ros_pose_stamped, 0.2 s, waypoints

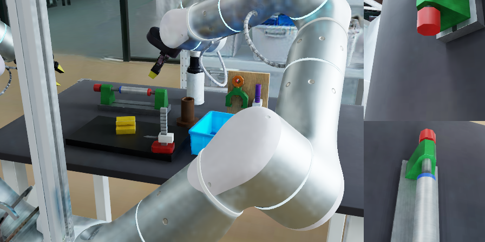R 751 92 153, 21 58 -79, 96 1 27, 44. L 718 439 113, 67 -33 -66, -70 -2 -71, 44. Camera -563 -394 560, 88 27 -39, 29 -96 -1
right_pose: {position: {x: 0.7514, y: 0.0919, z: 0.1535}, orientation: {x: -0.634, y: -0.701, z: -0.301, w: 0.124}}
right_gripper: {position: 0.0443}
left_pose: {position: {x: 0.7184, y: 0.4390, z: 0.1126}, orientation: {x: -0.603, y: 0.683, z: -0.381, w: 0.158}}
left_gripper: {position: 0.0443}

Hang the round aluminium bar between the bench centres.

finished: true
